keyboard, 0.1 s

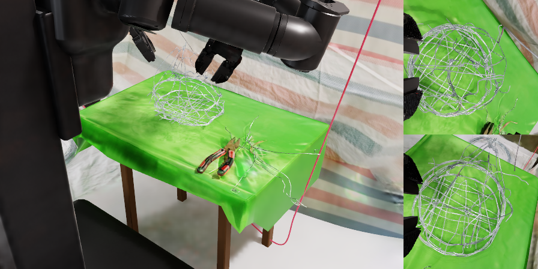R 19 563 1211, -39 82 41, 86 48 -15, 29. L -156 557 1338, 50 86 -2, 7 -6 -100, 30. Camera 755, 0 54 84, 100 0 0

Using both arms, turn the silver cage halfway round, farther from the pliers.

R> a6 r1 s4 i1 e1 l3 L> d1 r2 w1 k1 e2 j1 x1
